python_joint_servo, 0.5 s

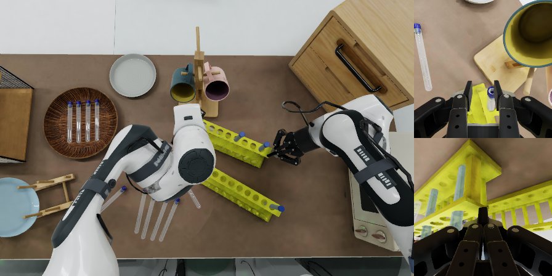R joints 1 17 0 -109 38 103 54, 534 -205 104, -27 60 -75, -92 -40 1, 0. L joints -23 17 -10 -106 32 139 -104, 640 83 158, 46 11 -88, 72 -63 29, 33. Camera 464 36 897, 16 -3 -99, -1 -100 2
right.servo_j([0.020, 0.291, 0.007, -1.903, 0.667, 1.806, 0.934])
right.gripper.move(0.000)
left.servo_j([-0.407, 0.289, -0.173, -1.849, 0.562, 2.426, -1.808])
left.gripper.move(0.033)

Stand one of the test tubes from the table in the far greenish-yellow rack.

right.servo_j([0.022, 0.326, 0.009, -1.889, 0.657, 1.812, 0.914])
left.servo_j([-0.454, 0.360, -0.154, -1.801, 0.634, 2.446, -1.909])
left.gripper.move(0.032)
